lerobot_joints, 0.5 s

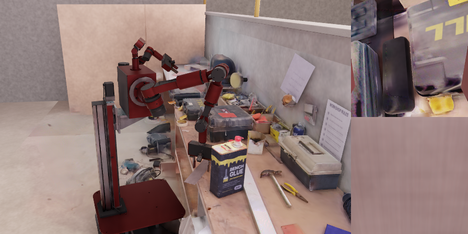R joints 22 55 76 125 -3 -17 103, 282 -483 13, 0 1 -100, -67 74 0, 85. L joints 2 31 -40 -130 -66 99 -30, 497 496 383, 78 0 -62, -31 -86 -39, 52. Torso joints 569. Base. Head -20 38. Camera -418 -1911 901, 33 88 -34, 94 -35 0
{"right_j1.pos": 21.9, "right_j2.pos": 54.6, "right_j3.pos": 76.3, "right_j4.pos": 125.1, "right_j5.pos": -2.6, "right_j6.pos": -17.2, "right_j7.pos": 102.5, "right_grip.pos": 92, "left_j1.pos": 2.0, "left_j2.pos": 31.4, "left_j3.pos": -40.4, "left_j4.pos": -130.3, "left_j5.pos": -65.5, "left_j6.pos": 99.4, "left_j7.pos": -29.9, "left_grip.pos": 57, "t1.pos": 568.9, "forward.pos": 0.0, "left.pos": 0.0, "turn_left.pos": 0.0, "pan.pos": -19.9, "tilt.pos": 37.9}

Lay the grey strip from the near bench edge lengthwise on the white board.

{"right_j1.pos": 22.3, "right_j2.pos": 54.5, "right_j3.pos": 76.1, "right_j4.pos": 125.0, "right_j5.pos": -2.7, "right_j6.pos": -16.9, "right_j7.pos": 102.0, "right_grip.pos": 57, "left_j1.pos": 2.0, "left_j2.pos": 31.4, "left_j3.pos": -40.4, "left_j4.pos": -130.3, "left_j5.pos": -65.5, "left_j6.pos": 99.4, "left_j7.pos": -29.9, "left_grip.pos": 55, "t1.pos": 569.0, "forward.pos": -0.1, "left.pos": 0.0, "turn_left.pos": 0.0, "pan.pos": -19.8, "tilt.pos": 37.8}
